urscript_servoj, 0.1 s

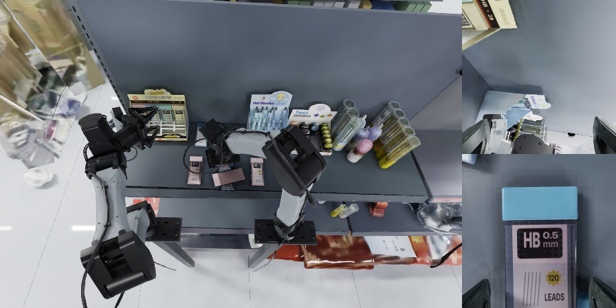R joints 44 100 56 -31 7 26, 264 -4 22, 27 10 -96, 29 -96 -2, 71. L joints 24 45 32 -9 55 -72, 280 203 245, 81 -54 -22, 18 -12 98, 75. Camera -181 -26 844, 50 -1 -87, 2 -100 3
servoj([0.7694, 1.7389, 0.9828, -0.5467, 0.1197, 0.4603]) # right
rq_move(72) # right
servoj([0.4122, 0.7928, 0.5641, -0.1548, 0.9627, -1.2514]) # left
rq_move(61) # left

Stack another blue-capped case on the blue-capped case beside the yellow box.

servoj([0.7659, 1.7462, 0.9875, -0.5537, 0.1177, 0.4673]) # right
rq_move(69) # right
rq_move(60) # left
